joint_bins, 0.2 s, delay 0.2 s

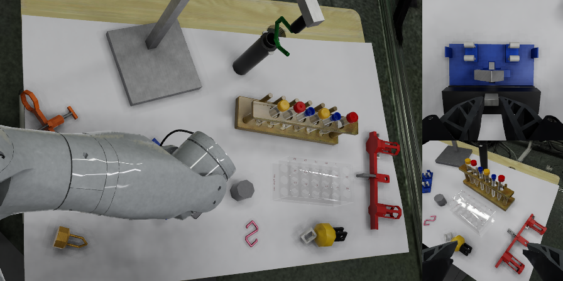R joints -156 -53 154 -96 26 6 69, 169 -523 242, 59 33 -74, 49 -87 0, 79. L joints 30 -74 20 -93 -111 39 51, 283 -53 49, 12 -12 -99, -76 -65 -1, 16. Camera 149 203 924, 22 -38 -90, -10 -93 37

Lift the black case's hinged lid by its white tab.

128 128 128 128 128 128 128 255 132 145 138 112 162 102 117 5
